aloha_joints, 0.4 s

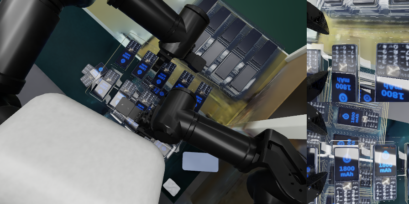R joints -78 -19 100 -124 -91 71 -23, 195 30 111, -3 22 -97, 99 16 0, 79. L joints -101 15 -126 -88 71 67 -23, 439 165 110, -3 21 -98, -99 -17 0, 79. Camera 183 -34 891, 13 12 -99, 69 -73 0
[-1.767, 0.262, -2.206, -1.531, 1.237, 1.168, -0.409, 0.85, -1.358, -0.340, 1.752, -2.172, -1.580, 1.237, -0.406, 0.85]

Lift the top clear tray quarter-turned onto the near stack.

[-1.726, 0.327, -2.107, -1.543, 1.414, 1.280, -0.221, 0.41, -1.461, -0.399, 1.852, -2.285, -1.384, 1.177, -0.182, 0.41]
